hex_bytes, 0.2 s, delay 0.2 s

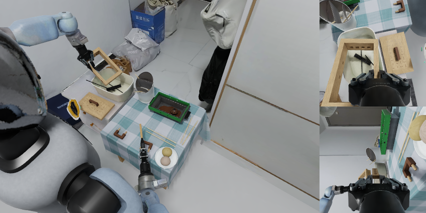R -92 884 484, -15 0 99, 0 100 0, 20. L -401 780 904, 16 99 -2, -67 10 -74, 15. Camera 1001, 0 78 62, 100 0 0

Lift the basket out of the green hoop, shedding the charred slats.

800800800800800800FFF8988338087F68567D2FFF
